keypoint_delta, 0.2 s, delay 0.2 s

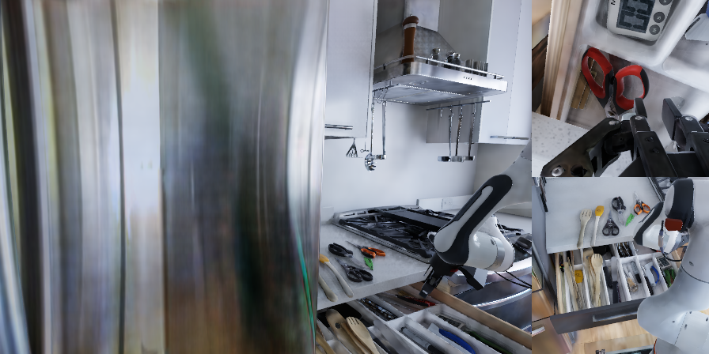R 558 475 842, -17 92 35, -71 13 -69, 22. Camera 427, 0 10 99, 100 -2 0

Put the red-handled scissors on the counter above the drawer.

R493536514497502496504500502
